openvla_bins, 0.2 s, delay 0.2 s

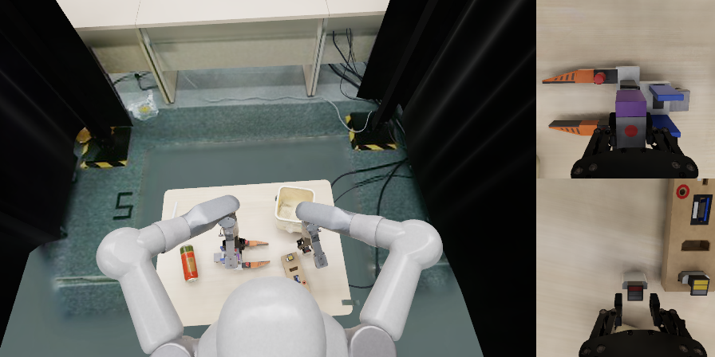R 162 281 1225, 7 60 79, -96 26 -11, 32. L -129 287 1189, 4 68 73, -100 8 -2, 30. Camera 1299, -2 -46 -89

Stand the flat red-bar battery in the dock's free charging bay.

128 128 128 128 128 128 119 128 130 132 128 128 128 0
